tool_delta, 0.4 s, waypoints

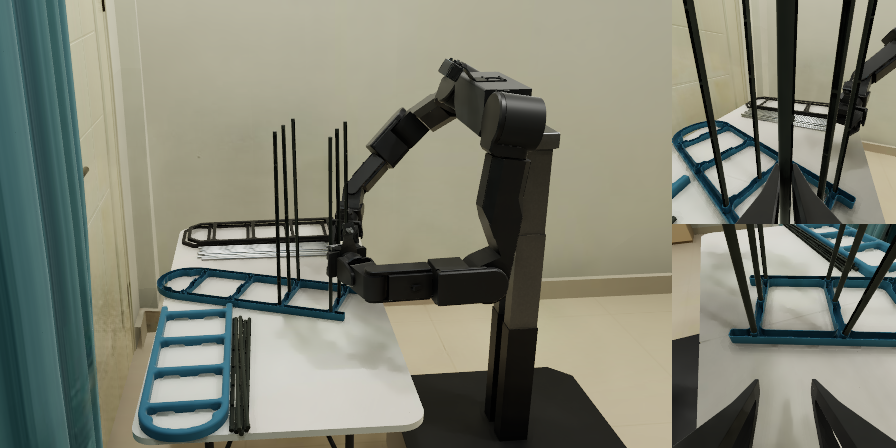R 12 831 2063, -21 44 -87, -97 0 24, 40. L -10 714 1771, -42 -3 90, 91 0 42, 9. Camera 917, 0 34 94, 100 0 0

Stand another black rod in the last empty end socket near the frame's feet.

R500500500500500500499 L488507499499500500491
